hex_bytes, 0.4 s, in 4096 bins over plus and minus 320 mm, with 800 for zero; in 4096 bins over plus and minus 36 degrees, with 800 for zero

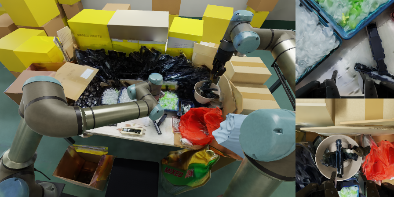R 384 531 622, 0 100 0, -10 0 -99, 44. L 22 804 534, -5 100 -6, 65 -1 -76, 42. Camera 864, 0 77 64, 100 0 0

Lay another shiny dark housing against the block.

8008008008008008008168D893D82780C7C259F869
